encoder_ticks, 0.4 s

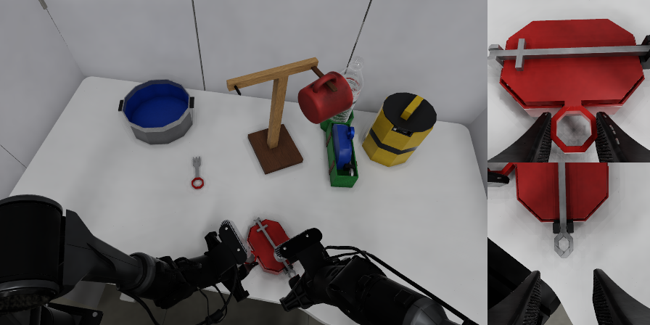R joints 43 80 -28 -6 29 12, 165 -141 81, 21 17 -96, 64 -77 0, 36. L joints -66 113 -33 -22 -33 10, 202 -23 31, 46 -55 -69, -77 -64 -1, 31. Camera 20 -46 716, 52 9 -85, 17 -98 0
2537,2957,1726,1983,2376,2188,36,1300,3330,1673,1801,1674,2162,31

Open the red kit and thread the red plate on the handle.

2534,3071,1741,1955,2244,2210,36,1300,3330,1673,1801,1674,2162,0
